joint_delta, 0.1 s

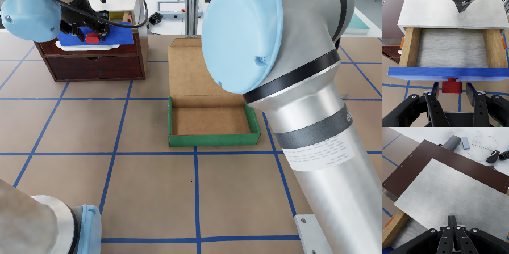R joints 126 -38 32 -113 -91 0, 692 283 292, 38 28 -88, 58 -82 0, 0. L joints -84 -84 -123 -32 89 1, 543 289 243, 51 3 -86, 7 -100 0, 53. Camera -78 32 577, 65 -3 -76, -2 -100 2

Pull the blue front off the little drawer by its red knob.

R500501507492499501499 L499492499510500499483
